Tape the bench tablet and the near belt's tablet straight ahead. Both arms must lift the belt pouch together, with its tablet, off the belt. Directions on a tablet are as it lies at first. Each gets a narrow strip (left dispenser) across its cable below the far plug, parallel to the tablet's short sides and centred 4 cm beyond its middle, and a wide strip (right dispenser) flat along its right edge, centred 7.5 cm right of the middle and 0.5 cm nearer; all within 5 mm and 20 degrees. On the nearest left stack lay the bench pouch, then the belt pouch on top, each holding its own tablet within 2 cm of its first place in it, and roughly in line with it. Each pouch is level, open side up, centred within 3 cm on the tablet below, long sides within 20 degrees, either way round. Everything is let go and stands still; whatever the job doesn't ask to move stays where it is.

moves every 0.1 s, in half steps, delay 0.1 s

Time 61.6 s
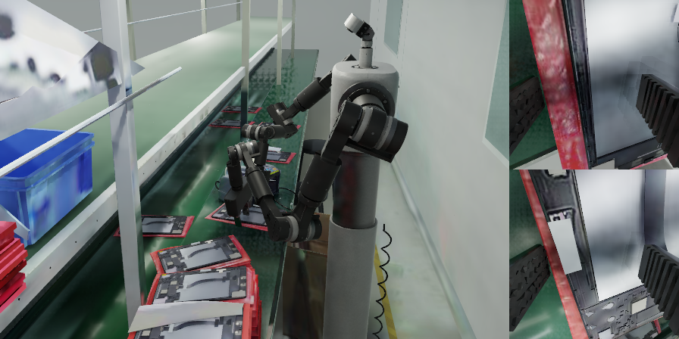C520 R499708712483594471454466418062e538654814 L491708680511596524538474589064e526676599

R482480477495498504500e486486492 L494486481500492500500
R482480477494498505500 L494486481500492500500e493498480
R483480480493498502500 L496486482502492501500e491496479
R482484477493500502500 L493490480502494501500
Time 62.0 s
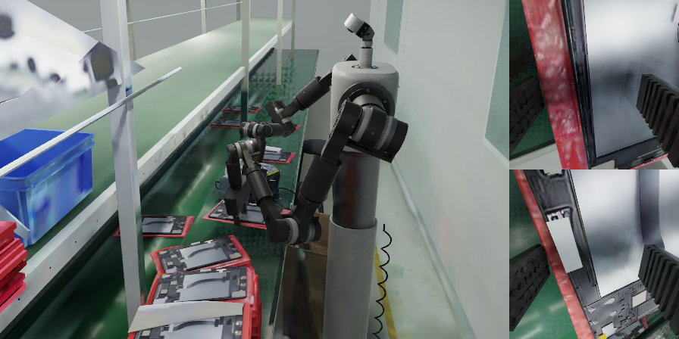C520 R495705708482592467456462419063e536652813 L490705675509597524531474591064e525676596

R482486474493500502500 L493492480500494500500
R483486475493498502500 L491492479500494500500
R483486475495498504500 L491490481502494501500
R483488475495500504500 L491492481500492500500
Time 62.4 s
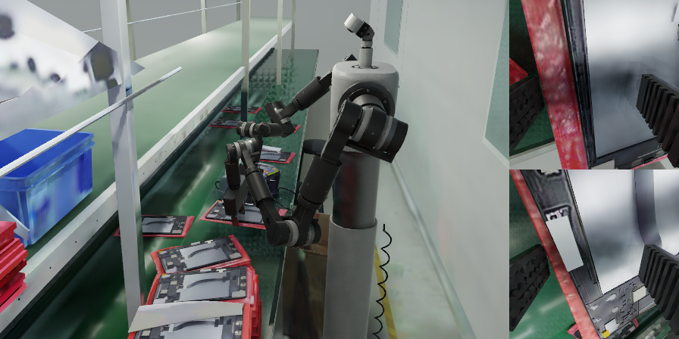C520 R492702704480591463458458420063e535652810 L488703671508597525527474593064e525676592

R483490475493500502500 L493494480501492498500
R484490474493500502500 L493496480503494500500
R483492473493500502500 L491496479502494501500
R483492473493498502500 L491496479500494500500
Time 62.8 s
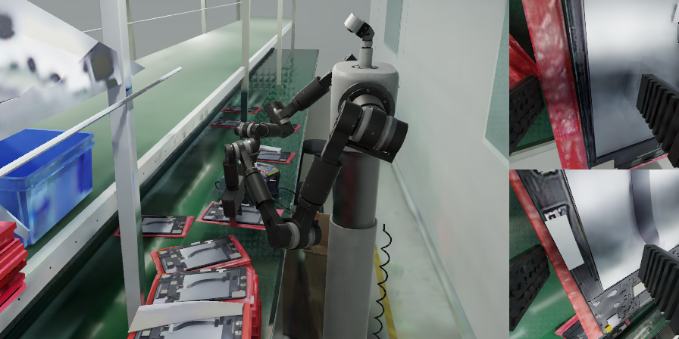C520 R488701700478589460460454421063e535652808 L486702666506596526522474594064e525677589

R484492474493500502500 L493496480500494500500
R484492474493500502500 L493498480500494500500
R486494472493500502500 L493500480500496500500
R486494472493500502500 L491500479502496501500
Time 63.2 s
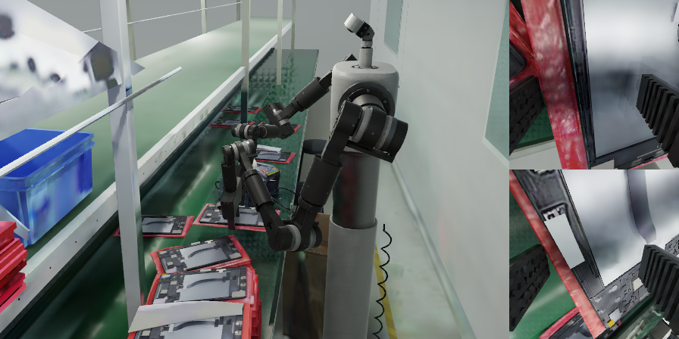C520 R484700695476586456461450423063e534653805 L484701661505597525517474595064e526677586

R484494474493500502500 L491498479502494501500
R484494474493500502500 L493498480501494498500
R486494472493500502500 L493500480501494498500
R486494472493500502500 L490500480
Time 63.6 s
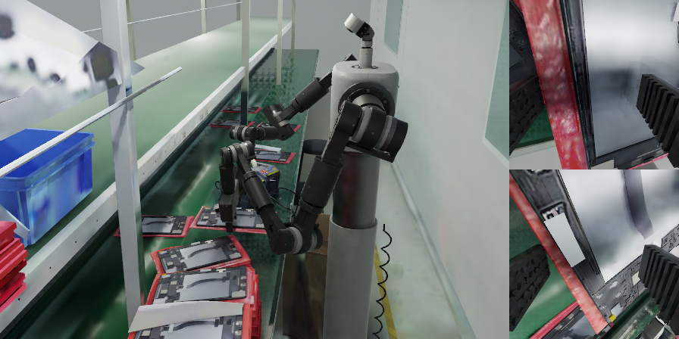C520 R480700690474584452463446424063e534654802 L482701655504597526513474596064e527678583

R486494472492500501500 L491500479500496500500
R484494471492500501500 L491498479500494500500
R486496472494502501500 L491498481502494501500
R486496472494502501500 L491500481502496501500
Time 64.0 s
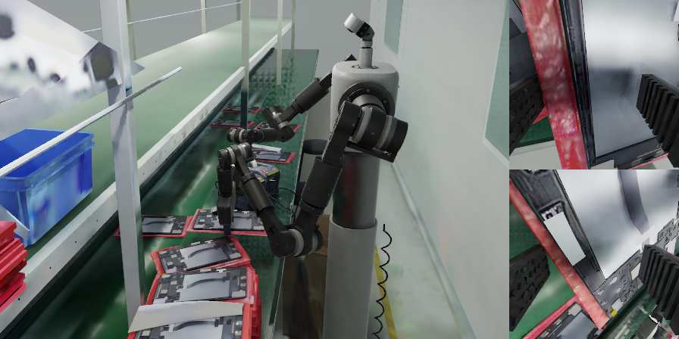C520 R476699685473581449464442427063e534654799 L480701650503597526509474596064e527678580

R486494472493500502500 L491500479500496500500
R486494472493500502500 L491498479500494500500
R487494471493500502500 L491498481502494501507
R486494472493500502500 L491500481502496501500
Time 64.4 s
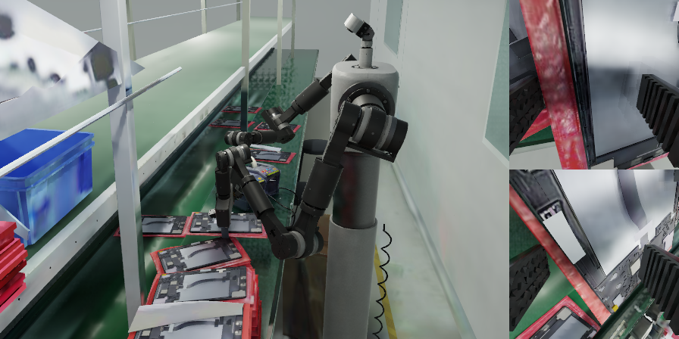C520 R473699680471579446466438429063e534655795 L478701645502597526504474597064e528678577

R486494472494500501500 L491500479500496500500
R487492471493500500500 L491500479500496500500
R487492471492500501500 L490498480502494501500
R486494472493500502500 L491498481
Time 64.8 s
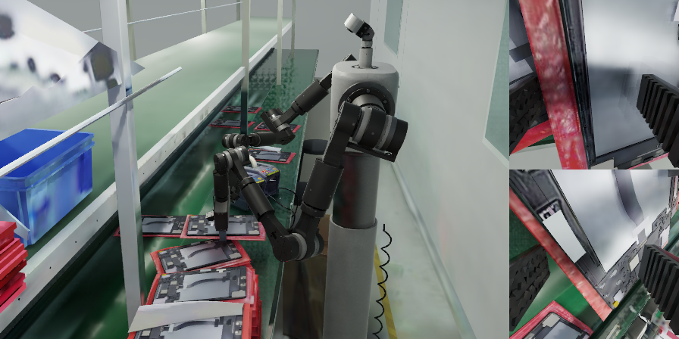C520 R469699675470576442467435431063e534655791 L476701640500597526500474597064e529678574

R487494471494500501500 L491500481501496498500
R493494480 L493500490
R493494480494500501500 L494498491502496501500
R489494475493500502500 L492498484e507504500
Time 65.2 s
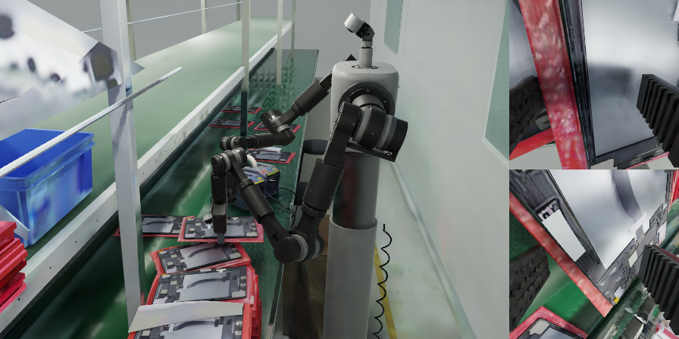C520 R466699672469574440468433433063e533655788 L474701636500597526497474597064e530678572

R488494472494502501500 L491500481500496500500
R487494471494500501500 L491498481500494500500
R487494471493500502500 L491498481502496501500
R493492480 L494500491
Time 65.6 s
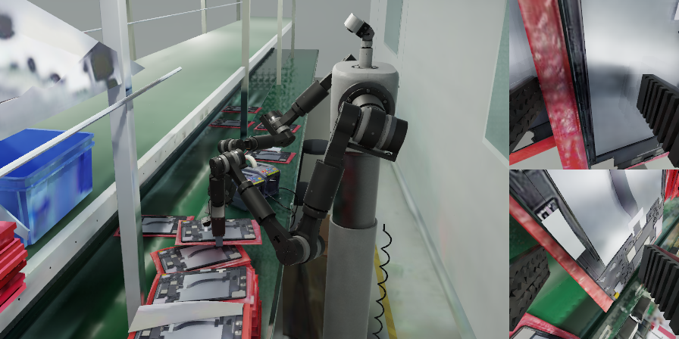C520 R463699667468571438470430435063e533655784 L473701631499597526493474596064e531678571

R495494479496500499500 L494498491500498500500
R489494475493500500500 L492498484500496500500
R487494471492500501500 L489498482502496501500
R488494469494502501500 L490500480502496501500
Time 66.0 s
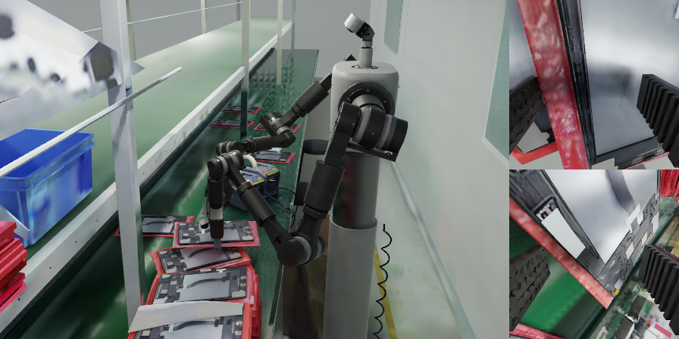C520 R460698663467569435471427438063e533655781 L471701628498597525491475596064e532679569

R490494470494502501500 L490500480500496500500
R495494479 L494498491
R494494481 L494498491502498501500
R490494473494500501500 L489498485
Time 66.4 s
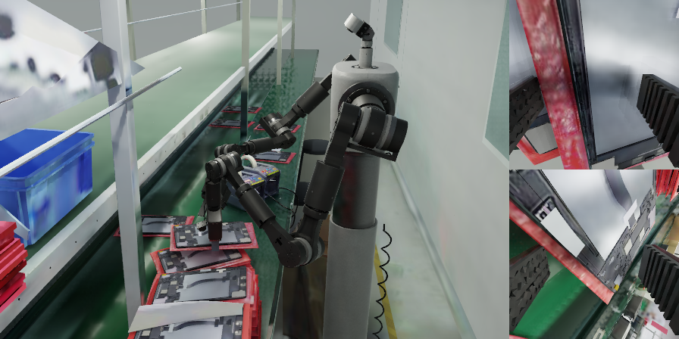C520 R457698659466567434472425440063e533655777 L469702624497597525488475596064e532678567

R488492469493500500500 L488500479500498500500
R490494470493500500500 L488500479500496500500
R488494469494502501500 L489498482
R491496469e493484475 L487498481502498501500e502502501
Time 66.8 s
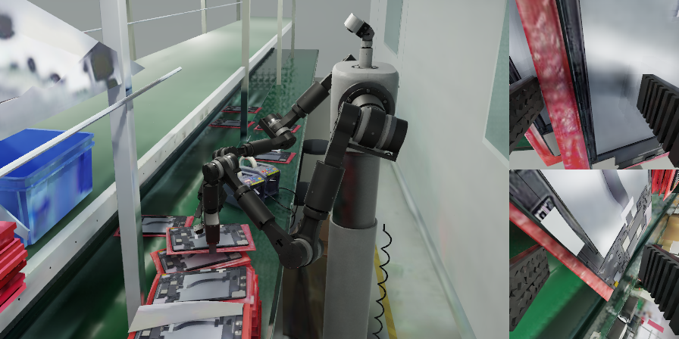C520 R454698654465564431473423442063e533654772 L467702619497597525485475596064e532678565

R491494469496500499500e490482476 L485498479e503502502
R490492470496500502500 L487500483
R493494472 L489500485502498501500
R494494474496502499500 L491498486
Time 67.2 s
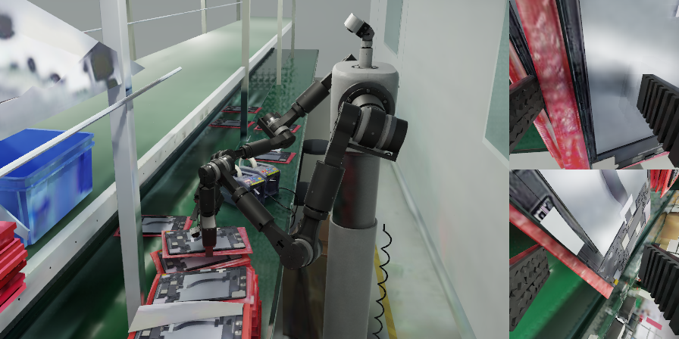C520 R451698649463562431474422444063e532651767 L465702614496597525484474595065e532678564

R495492476 L492500487
R497498478 L493502490
R497500480 L491504491
R499498482496502499500 L493504492
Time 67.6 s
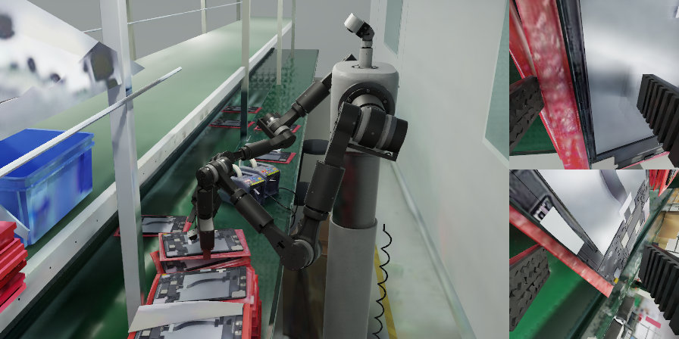C520 R449698646463561430474421445063e532650763 L463702611496597525483474595065e533677562

R499498482 L495504494e500502507
R500500483 L494504495e500502510
R499500484e495488489 L494504498
R501498486e494488491 L495502496
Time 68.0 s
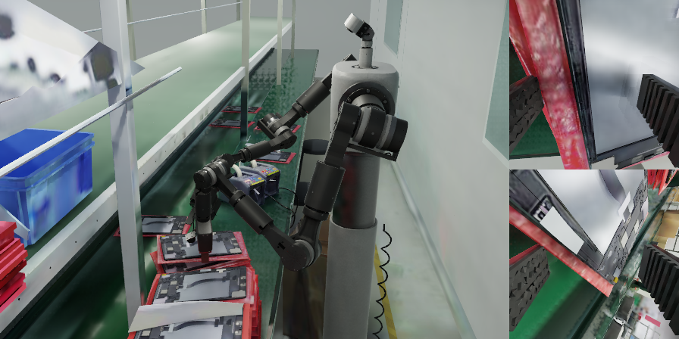C520 R448699644462560430473420446063e532649760 L462704609496597525483474595065e533677562

R499496487 L497502498
R499496487 L496502499
R499498487 L496502499
R502496487 L496502499
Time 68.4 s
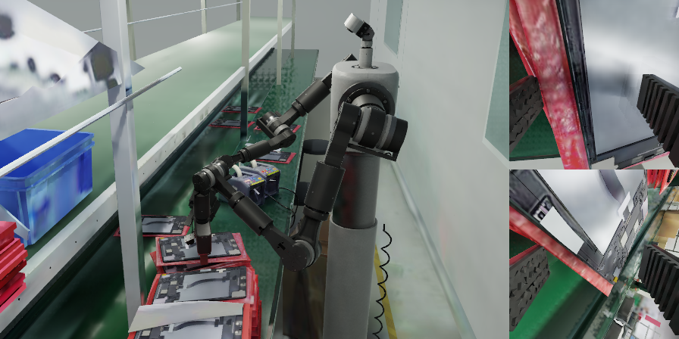C520 R447700643462560430473420446063e532648758 L461704607496597525483474595065e533677562

R503496490 L497500500e499502512
R501496491 L499500502e501504516
R503498492 L500502507
R503500492 L501504506
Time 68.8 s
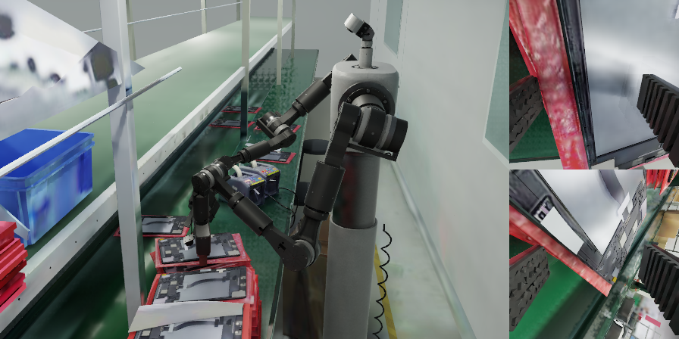C520 R447701642462560430473420446063e532647757 L461705606496597525483474595065e534678563

R502500494 L499504504
R505498494 L499504504
R505498494 L499504504
R503500492 L499504504
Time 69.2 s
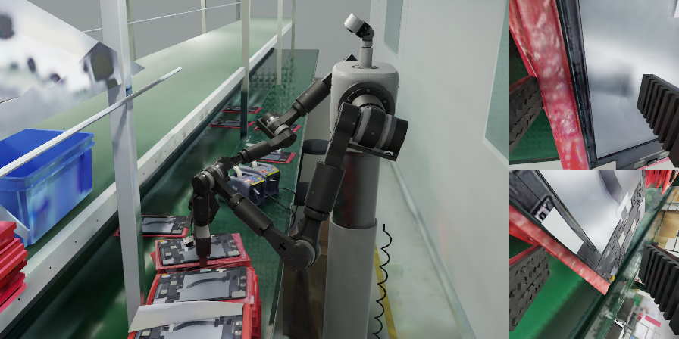C520 R447701642462560430473420446063e532647756 L461706606496597525483474595065e534678563

R502500494 L499504504e501504516
R505500494 L501504506e501504516
R505500494 L501502508
R502498494 L498502506
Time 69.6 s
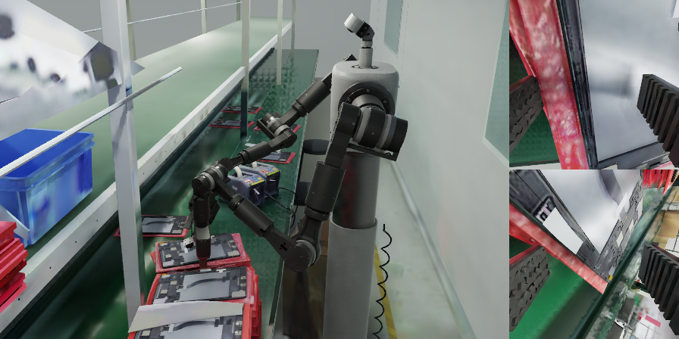C520 R447702642462560430473420446063e532647756 L461707606496597525483474595065e535679564

R502496494 L498500506
R505496494 L501498506
R505494494 L499498504
R502494494 L499498504
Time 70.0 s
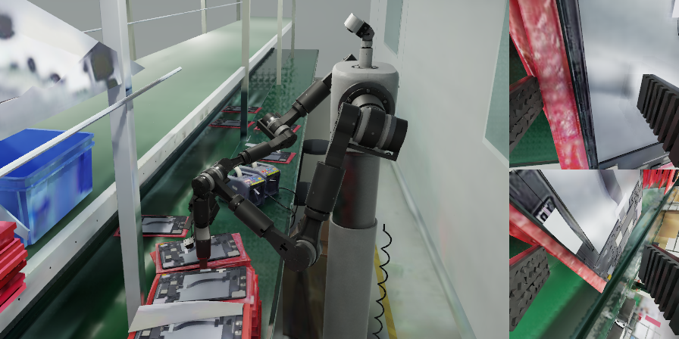C520 R447703642462560430473420446063e533648756 L461707606496597525483474595065e535679564

R502496494 L498498506
R502496494 L498498506
R502494494 L501498506
R505494494 L499500504
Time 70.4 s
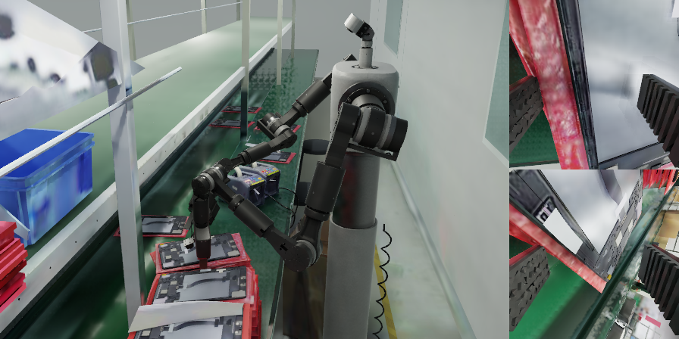C520 R447703642462560430473420446063e533648756 L461707606496597525483474595065e535679564

R503500502 L501500496
R500506510 L501502488
R500506510 L500502490
R500502510497502500506 L503502490500500500514
R499500512499502502506 L503500490500500500505
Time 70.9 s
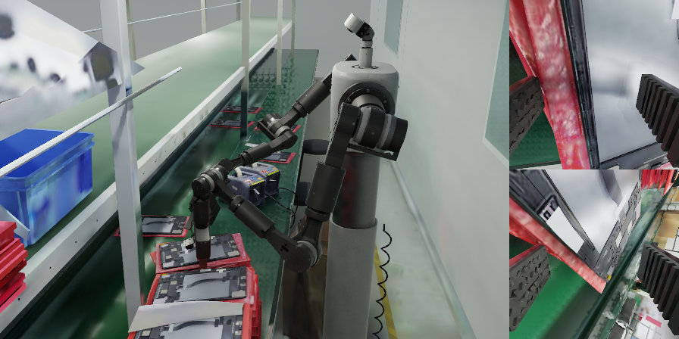C520 R448703642462559429473419448063e533649757 L461707606496596527484473595068e536679563

R499484512 L501482488500500500495
R498466513 L501466488
R497458508500498500480 L498458493500500500479e482494514
R496456505500498500480 L497454498500500500479e477492521
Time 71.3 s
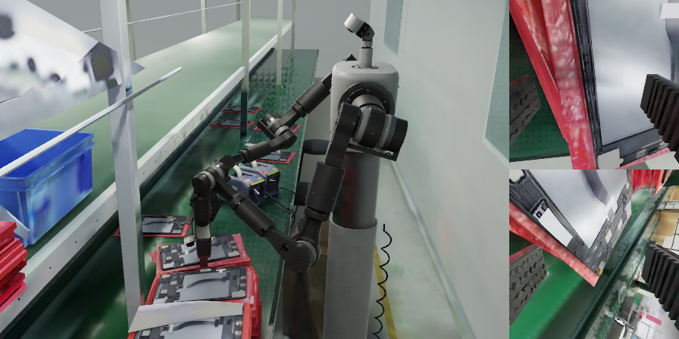C520 R448698644462559428472419448061e532649761 L462703604496596527484473595063e535678563

R497472500500500500493 L496472505502500501492
R497490500 L496492502
hold
hold
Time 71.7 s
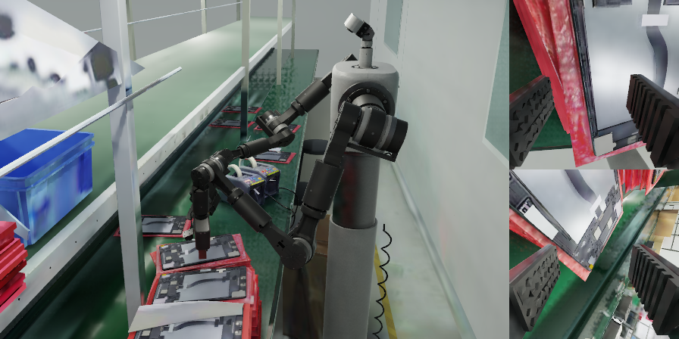C520 R448694644463559428472419448048e531648762 L461698603496596527485473595050e532677565

hold
R500496500492510494500
R500494500485520489500
R502496501484522488500
R502494501482522487500
R500494500482522487500
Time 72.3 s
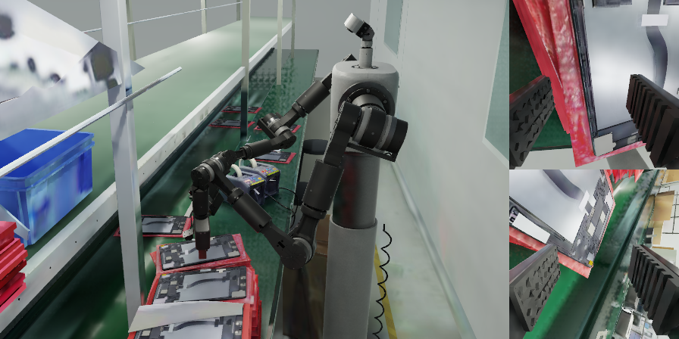C520 R447692644457555428459417462048e533651764 L461698604496596527485473595050e532677565

R501494498482522487500
R503494500482522487500
R503494500482524487500
R503494500482524487500e518520499
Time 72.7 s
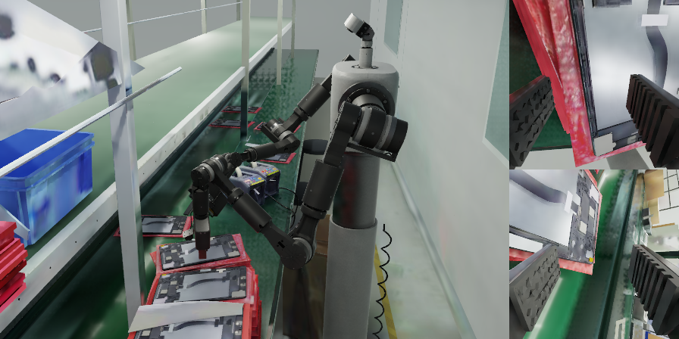C520 R447691644449550430445418482048e537657764 L461698604496596527485473595050e532677565

R504494498481522489500e521520495
R501496498489510495500
hold
hold
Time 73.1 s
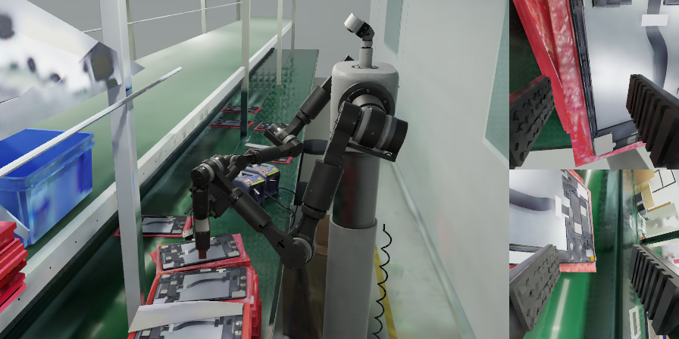C520 R448690644444546431438421497048e541660763 L461698604496596527485473595049e532677565

hold
hold
R498502503500502497500e500500500
R489506512498506496500e499500502
R478508523494512491500e499502504
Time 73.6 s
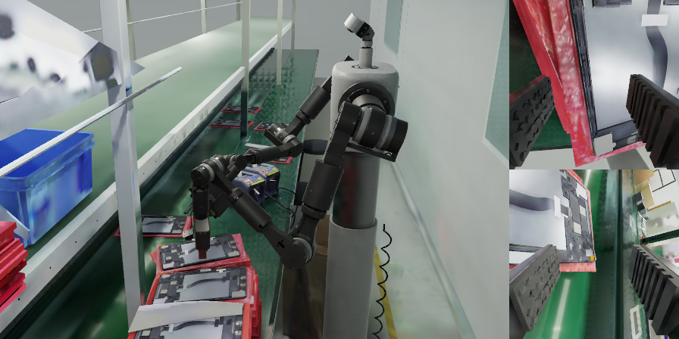C520 R447690644444546431438422498048e541660763 L461698604496596527485473595049e532677565

R468514536491518486500e500502507
R460520548487522483500e499502512
R454526560485526479500e498502513
R446528570484530478500e498502516
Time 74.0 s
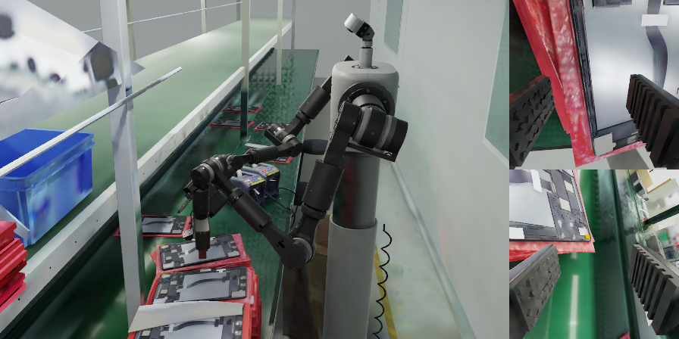C520 R440693653440548436430430514048e540660765 L461698604496596527485473595049e532677565

R443532578482534477500e498504516
R442534586479538475500e499504519
R442536594476540475500e499504522
R443538602473542476500e498504523
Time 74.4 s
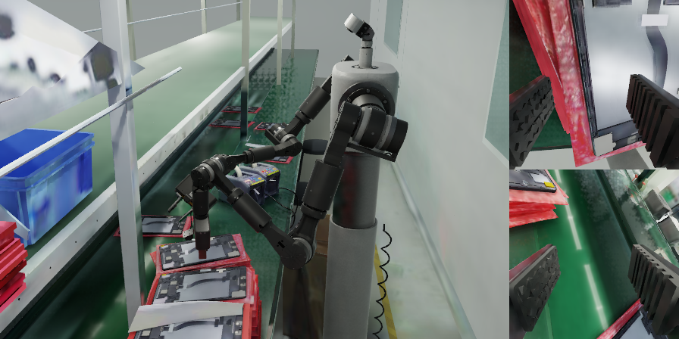C520 R427699670433550446426449544048e540661768 L461698604496596527485473595049e532677565

R444540608473542476500e500504524
R447538610472544477500e498504523
R451538611469544478500e498504523
R457538610471542479500e498502523
